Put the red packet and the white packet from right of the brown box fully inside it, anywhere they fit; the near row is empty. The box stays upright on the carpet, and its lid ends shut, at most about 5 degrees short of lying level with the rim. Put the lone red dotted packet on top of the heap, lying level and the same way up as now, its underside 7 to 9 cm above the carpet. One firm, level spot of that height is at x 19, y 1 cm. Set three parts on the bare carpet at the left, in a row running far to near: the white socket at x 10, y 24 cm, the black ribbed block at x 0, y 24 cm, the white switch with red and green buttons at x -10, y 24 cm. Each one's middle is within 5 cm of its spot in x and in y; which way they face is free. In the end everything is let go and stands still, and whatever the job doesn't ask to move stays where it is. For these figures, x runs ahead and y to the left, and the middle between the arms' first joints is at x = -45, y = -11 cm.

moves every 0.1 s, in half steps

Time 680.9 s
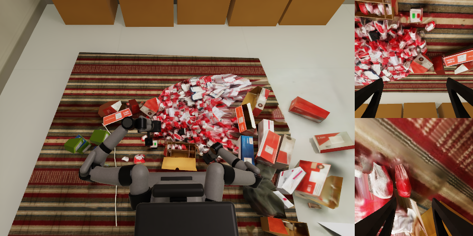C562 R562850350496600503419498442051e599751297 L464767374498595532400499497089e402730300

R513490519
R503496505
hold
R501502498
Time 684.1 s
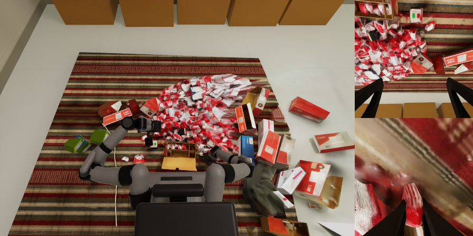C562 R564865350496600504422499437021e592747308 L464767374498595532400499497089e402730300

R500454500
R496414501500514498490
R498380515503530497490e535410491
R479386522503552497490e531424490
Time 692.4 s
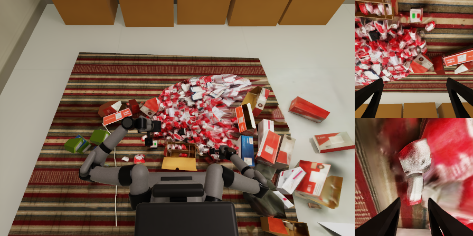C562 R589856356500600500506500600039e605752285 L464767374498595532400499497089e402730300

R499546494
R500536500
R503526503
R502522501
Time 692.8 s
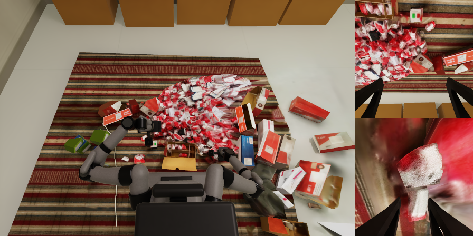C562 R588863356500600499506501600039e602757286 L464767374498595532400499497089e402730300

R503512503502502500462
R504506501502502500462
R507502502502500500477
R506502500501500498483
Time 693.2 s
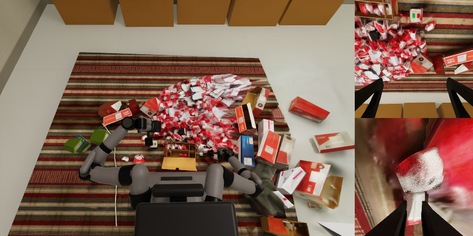C562 R588864356499600499505501600019e601758286 L464767374498595532400499497089e402730300

R507502502501502498483
R506502500502502500483
R506502500
R506502499
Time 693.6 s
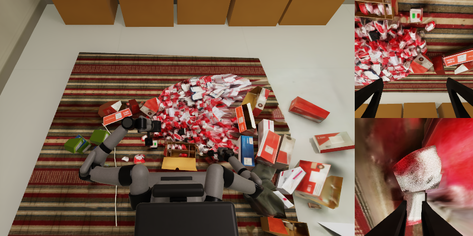C562 R588864356500600500505500600019e601758286 L464767374498595532400499497089e402730300

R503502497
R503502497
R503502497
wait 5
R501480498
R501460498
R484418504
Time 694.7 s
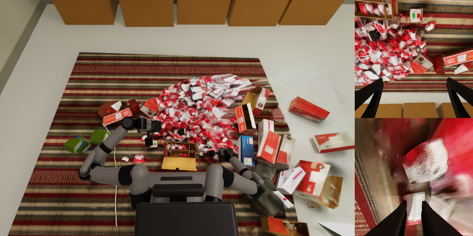C562 R589860354500600500507500600017e603755285 L464767374498595532400499497089e402730300

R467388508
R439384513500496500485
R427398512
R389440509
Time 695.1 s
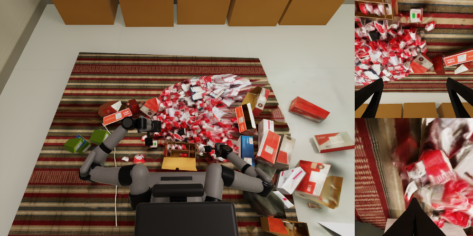C562 R577840357501600500506500600000e607745286 L464767374498595532400499497089e402730300

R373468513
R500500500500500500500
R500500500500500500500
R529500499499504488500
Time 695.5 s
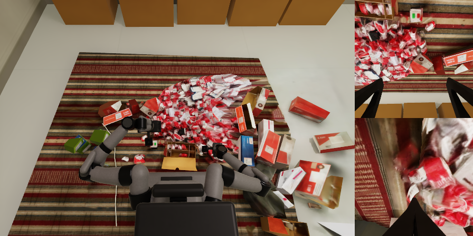C562 R574840356505600499508500600000e606747287 L464767374498595532400499497089e402730300

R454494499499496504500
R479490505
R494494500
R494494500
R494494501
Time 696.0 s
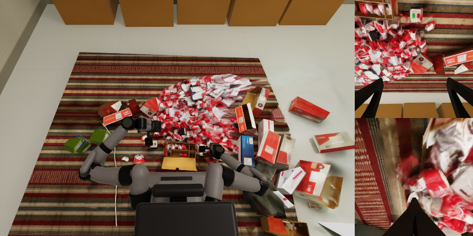C562 R570840356503600499507500600000e605749287 L464767374498595532400499497089e402730300

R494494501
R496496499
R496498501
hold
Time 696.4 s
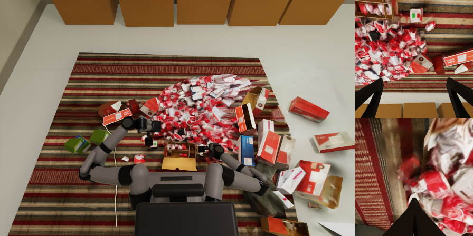C562 R569840355502600499507501600000e605749287 L464767374498595532400499497089e402730300

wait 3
R514506499500504502514
R528514497500508502509
R553526497500514502524
R563538488500518502517
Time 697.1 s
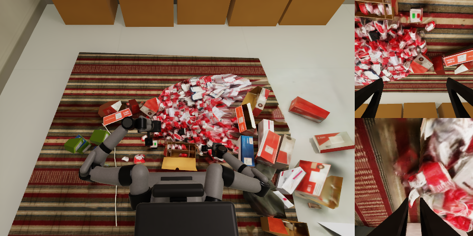C562 R575842356501600499514501599021e606749286 L464767374498595532400499497089e402730300

R567540487500520502527
R565538488500518502519
R552530493500514502519
R542524494502512501511
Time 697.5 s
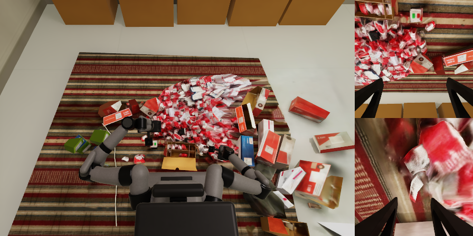C562 R587849354500600499525501597049e607749284 L464767374498595532400499497089e402730300

R518512499502506501506
R508506498
hold
hold
R500518502502512501500
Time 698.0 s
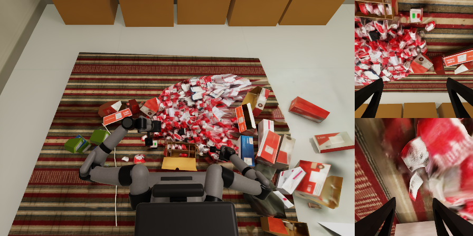C562 R589850354500600500528500596052e606750283 L464767374498595532400499497089e402730300

R500536502502524501500
R500552498500528500494
R493556498500526502494
R497546503502516501500
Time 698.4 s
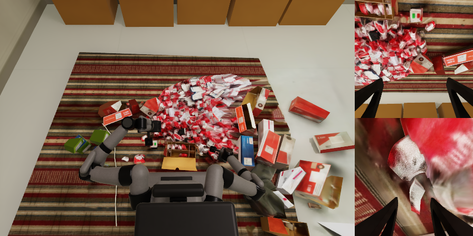C562 R589859353499600499544501590046e602758283 L464767374498595532400499497089e402730300

R499538502
R501526504
R499520504
R499512504502498500460
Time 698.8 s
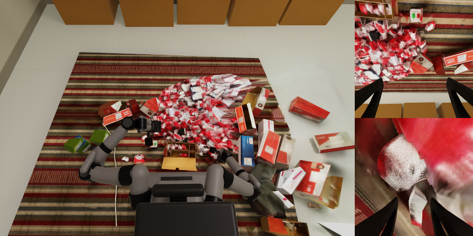C562 R589864353498600499545501589039e600762283 L464767374498595532400499497089e402730300

R501506504502498500460
R499502502502500500470
R500502502500500500478
R499500504502500500478
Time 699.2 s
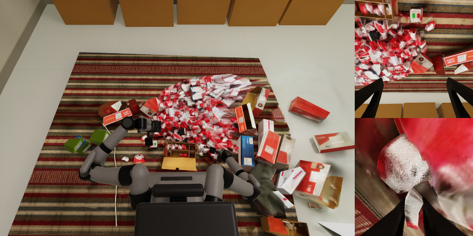C562 R589865353498600499545501589023e599763283 L464767374498595532400499497089e402730300

R500502502500500500478
hold
hold
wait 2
R500480498
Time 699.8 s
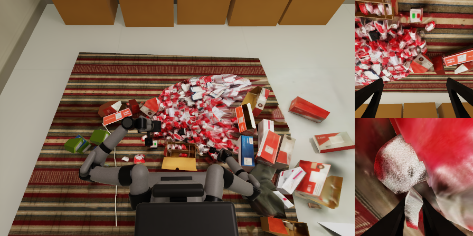C562 R589865354499600500545501589023e600762284 L464767374498595532400499497089e402730300

R500460498
R488418503502498500490
R480392503500496498490
R454388507500492498490
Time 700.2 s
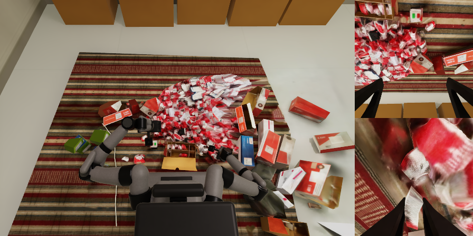C562 R584849353499600500542501591023e604754283 L464767374498595532400499497089e402730300

R436398510500490498490
R399438509500486500490
R382468513500482500490
R367484521503482503490
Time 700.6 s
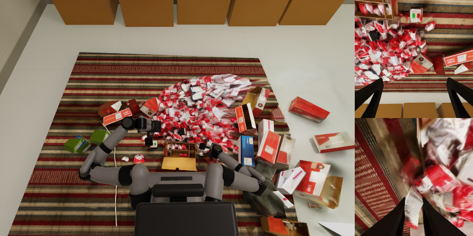C562 R565840354500600498532502595023e602753289 L464767374498595532400499497089e402730300

R362486524503482503490
R369486529502484501490
R371486530502484501490
R369486529505484503490
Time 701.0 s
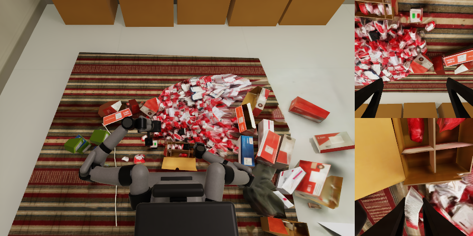C562 R539839356500600498520502598023e591760300 L464767374498595532400499497089e402730300

R368488525503484503490
R367490521500484502490
R367490521500484502490
R381506520502486501490
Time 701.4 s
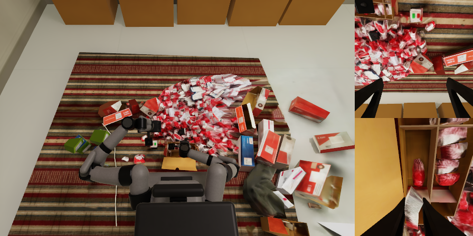C562 R513840360500600499508501600023e575764311 L464767374498595532400499497089e402730300

R401524517502490501490
R436534508
R462534503
R486522501
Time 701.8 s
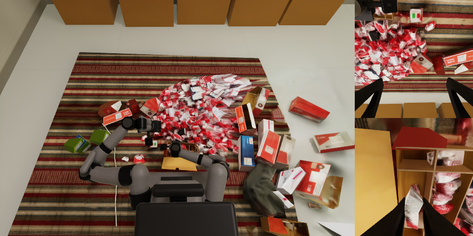C562 R502845361500600499504501600023e564768315 L464767374498595532400499497089e402730300

R497506503
R501498506
R501498506
R501498506
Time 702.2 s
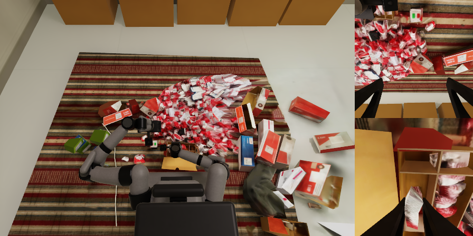C562 R502846360500600498505502600023e564769314 L464767374498595532400499497089e402730300

R502496508
R501498504
hold
hold
R500510502
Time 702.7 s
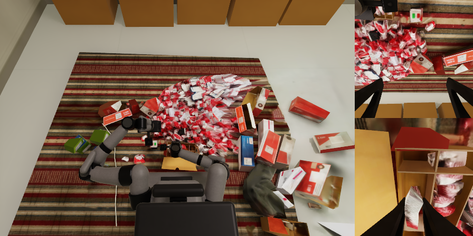C562 R502846361499600499505501600023e564769314 L464767374498595532400499497089e402730300

R500522502
R500536500
R498546492
R497546495
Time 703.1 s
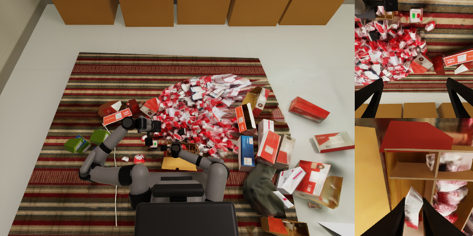C562 R503853362500600500505500600023e562772312 L464767374498595532400499497089e402730300

R497544497
R495536497
R495528495
R495514495499500502514
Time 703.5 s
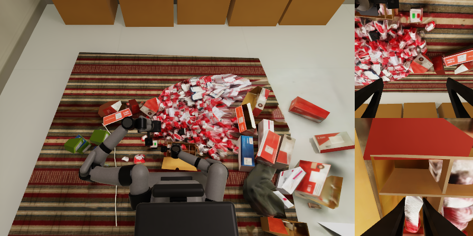C562 R502859362500600499505501600024e559774311 L464767374498595532400499497089e402730300

R498506499500500500509
R498502499500500500508
hold
hold
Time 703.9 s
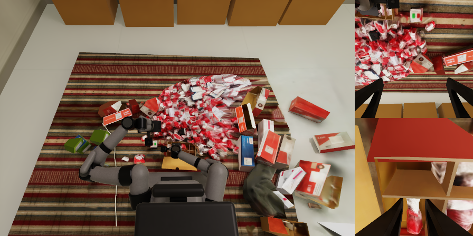C562 R502860362499600499505501600031e559774311 L464767374498595532400499497089e402730300

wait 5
R500482500 L485524491489482499500
R500462500 L473548484477464498500
R500424498 L458576471466448494500e491478482
R505396503 L450590467460440489500e490472478
